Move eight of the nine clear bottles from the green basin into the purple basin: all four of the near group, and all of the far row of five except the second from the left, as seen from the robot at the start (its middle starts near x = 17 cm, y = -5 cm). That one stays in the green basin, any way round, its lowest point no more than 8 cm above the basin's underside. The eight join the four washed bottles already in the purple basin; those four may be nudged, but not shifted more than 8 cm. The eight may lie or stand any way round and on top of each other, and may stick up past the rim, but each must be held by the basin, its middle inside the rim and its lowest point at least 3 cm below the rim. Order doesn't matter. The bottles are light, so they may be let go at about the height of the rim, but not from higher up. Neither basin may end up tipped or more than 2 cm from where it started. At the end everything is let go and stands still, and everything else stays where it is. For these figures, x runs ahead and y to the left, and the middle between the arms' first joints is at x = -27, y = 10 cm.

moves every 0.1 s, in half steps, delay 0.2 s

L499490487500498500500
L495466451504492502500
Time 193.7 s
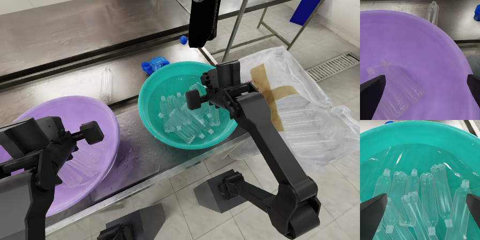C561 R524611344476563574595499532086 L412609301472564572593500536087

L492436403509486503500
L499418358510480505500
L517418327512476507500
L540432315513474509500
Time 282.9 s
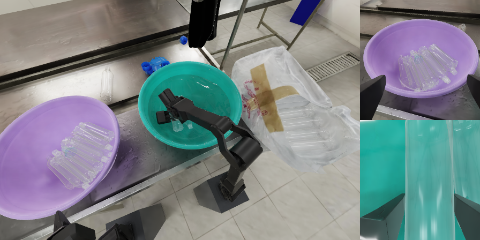C561 R493663347491589545598499522046 L428586237444546569578501562086

R459390477506486517500
R454390477506486517500
R453390475506486517500
R452392477508486516500
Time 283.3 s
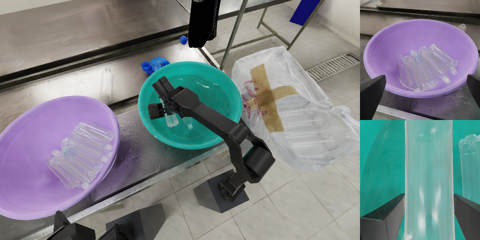C561 R486641342477585548595508530046 L428586237444546569578501562086

R450392478509486518500
R447392477507486519500
R467438486505492511500
R488480496
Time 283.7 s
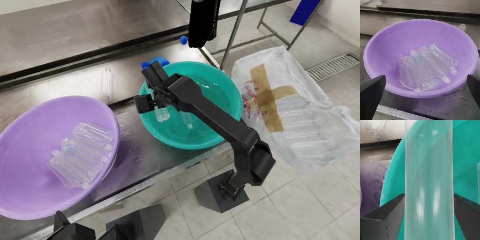C561 R475619338463578550590517540046 L428586237444546569578501562086

R499504503
hold
hold
hold
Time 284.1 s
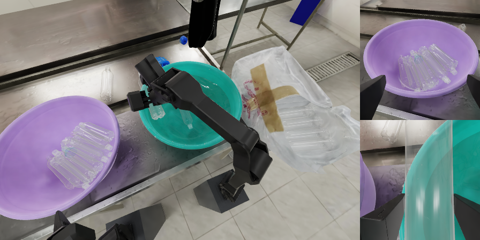C561 R472614337459577550588519543046 L428586237444546569578501562086

hold
R472494494502492503500
R397480469510470508500
R309466421519444514500
R255458368526428521500
R259462330525426524500
R303470325522436524500
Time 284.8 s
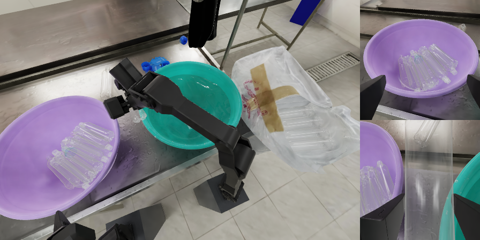C561 R446610327442569543573520565046 L428586237444546569578501562086

R380482370515458516500
R451494443506482506500
R491496489
hold
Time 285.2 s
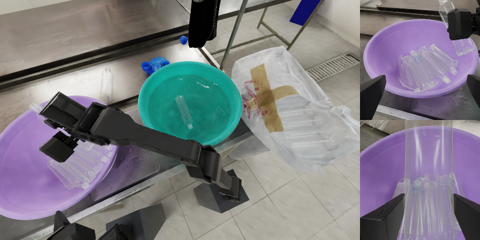C561 R412606298420556524540518590046 L428586237444546569578501562086

hold
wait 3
R474556481496498491500
R434664445489492472500
R428700430487492465500
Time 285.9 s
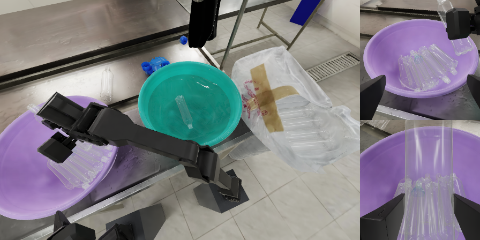C561 R411607298421556524540518590046 L428586237444546569578501562086

R464622459491496479500
R493526490
R502488506
R501494502
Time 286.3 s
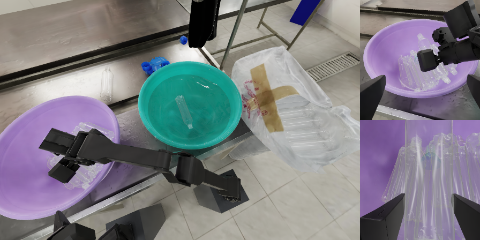C561 R402636288431571516539517590046 L428586237444546569578501562086

hold
hold
hold
hold
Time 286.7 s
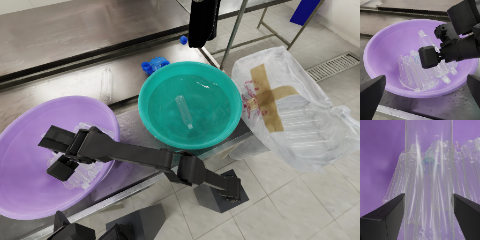C561 R402634288430569517539518590046 L428586237444546569578501562086

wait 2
R500496500503500501524
R502496499503500501524
R503490498500500500515
R504488500
R518470498
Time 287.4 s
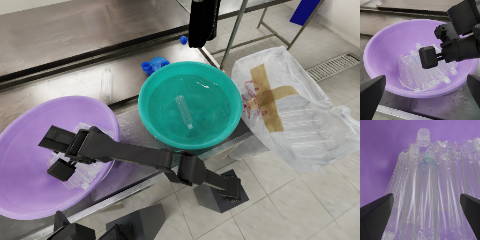C561 R402634288430569517539517591072 L428586237444546569578501562086

R529460493501500502500
R547434491500500504500
R560418490502500506500
R565414489
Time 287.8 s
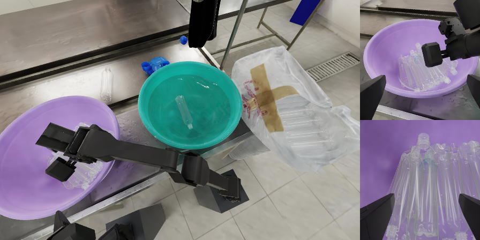C561 R406627287430569517539517591070 L428586237444546569578501562086

R565414486500500504500
R565414489
R563414488500500504500
R539446494
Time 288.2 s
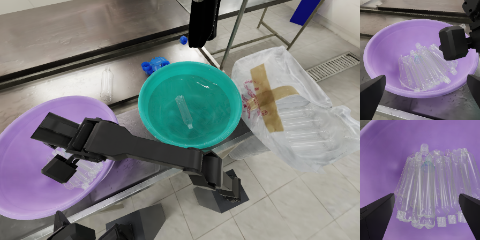C561 R418610285428567518538518591070 L428586237444546569578501562086

R513480499
hold
hold
hold
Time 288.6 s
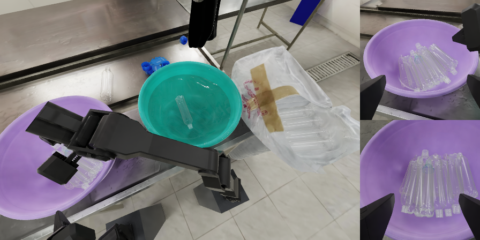C561 R425600284426565518538518591070 L428586237444546569578501562086

hold
hold
hold
hold
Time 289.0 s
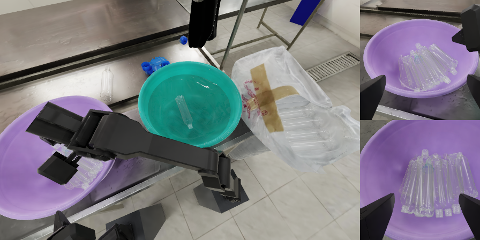C561 R425600284426565518538518591070 L428586237444546569578501562086

hold
hold
hold
hold
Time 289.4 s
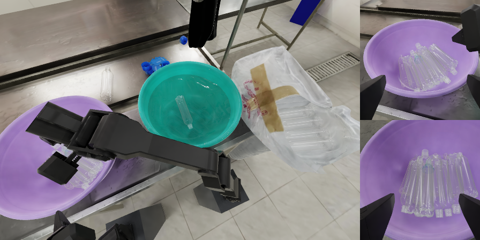C561 R425600284426565518538518591070 L428586237444546569578501562086

hold
hold
hold
hold
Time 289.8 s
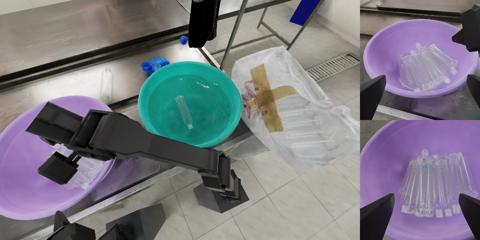C561 R425600284426565518538518591070 L428586237444546569578501562086

done
